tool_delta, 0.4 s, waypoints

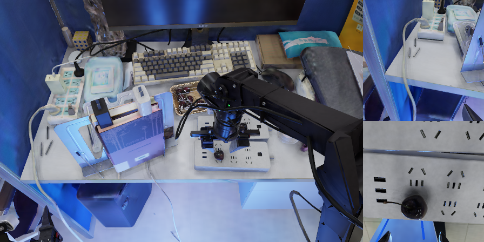R 100 634 346, 0 100 -2, 100 0 1, 44. L -350 601 165, -20 27 94, 98 -1 21, 88. Camera 718, -1 82 57, 100 1 0

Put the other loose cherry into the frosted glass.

R510497524500500501501 L500500500
